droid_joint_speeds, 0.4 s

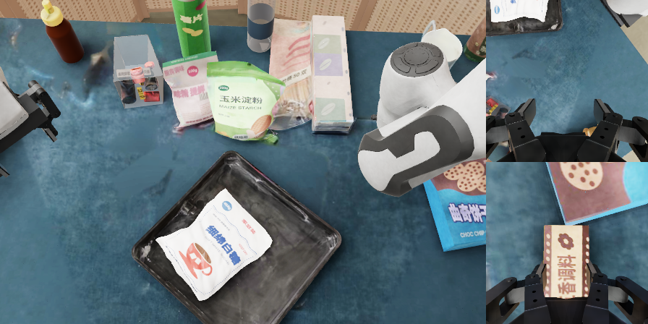R joints -5 16 -1 -146 -35 159 79, 433 -298 25, -2 -21 -98, -99 10 0, 44. L joints 1 -45 9 -160 7 115 92, 300 308 282, -1 1 -100, -74 68 1, 70. Camera 41 -11 853, 41 2 -91, 5 -100 0

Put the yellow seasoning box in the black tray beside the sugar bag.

[0.00, 0.01, 0.00, 0.00, -0.01, 0.00, 0.01, 0.96, 0.00, 0.00, 0.00, 0.00, 0.00, 0.00, 0.00, 0.18]
